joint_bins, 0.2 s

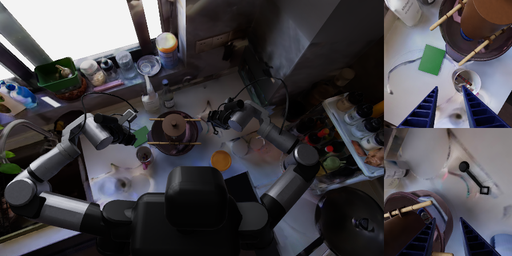R joints -74 -64 64 -98 -88 58 -17, 458 -119 159, 30 35 -89, -34 -83 -44, 39. L joints -53 96 -37 -123 99 68 80, 359 245 242, 27 -27 -92, -60 -80 6, 40. Camera 31 -7 1263, 34 -1 -94, 0 -100 2

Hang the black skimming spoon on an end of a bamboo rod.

131 130 139 122 158 118 108 75 128 128 128 128 128 127 129 100
